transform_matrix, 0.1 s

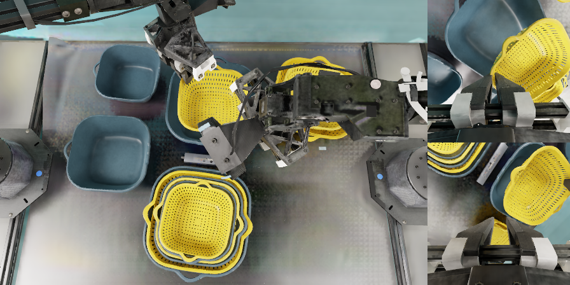R 64 -73 209, 20 13 -97, 80 55 23, 20. L 181 55 169, -19 -17 -97, -69 -68 26, 2. Camera -129 12 716, 29 -2 -96, 2 -100 3
right matrix: -0.563 0.803 0.196 0.064 0.826 0.549 0.127 -0.073 -0.006 0.234 -0.972 0.209; gripper: 0.020
left matrix: 0.701 -0.687 -0.191 0.181 -0.713 -0.679 -0.174 0.055 -0.010 0.258 -0.966 0.169; gripper: 0.002

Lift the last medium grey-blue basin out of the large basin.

right matrix: -0.467 0.859 0.209 0.072 0.884 0.457 0.094 -0.096 -0.014 0.229 -0.973 0.199
left matrix: 0.815 -0.561 -0.146 0.184 -0.580 -0.786 -0.213 0.081 0.005 0.258 -0.966 0.174; gripper: 0.000
